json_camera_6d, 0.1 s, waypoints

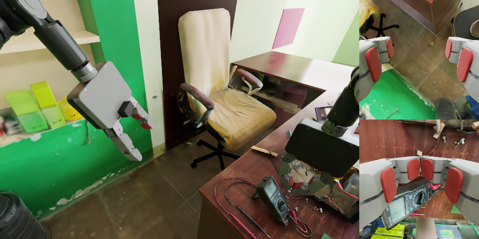R 391 242 597, 0 80 59, 66 45 -60, 7. L -123 73 575, 33 65 68, -24 76 -60, 106. Base. Camera 607, 0 -82 -58
{"right": {"position": [0.391, 0.242, 0.597], "rotation": [0.750, -0.391, 0.533, 0.661, 0.448, -0.602], "gripper": 0.007}, "left": {"position": [-0.123, 0.073, 0.575], "rotation": [0.911, -0.035, -0.411, -0.243, 0.758, -0.605], "gripper": 0.106}, "base": [0.000, 0.000, 0.000]}

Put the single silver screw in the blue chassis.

{"right": {"position": [0.403, 0.242, 0.593], "rotation": [0.865, -0.320, 0.386, 0.501, 0.528, -0.685], "gripper": 0.008}, "left": {"position": [-0.123, 0.073, 0.576], "rotation": [0.914, -0.041, -0.403, -0.233, 0.759, -0.608], "gripper": 0.106}, "base": [0.000, 0.000, 0.000]}
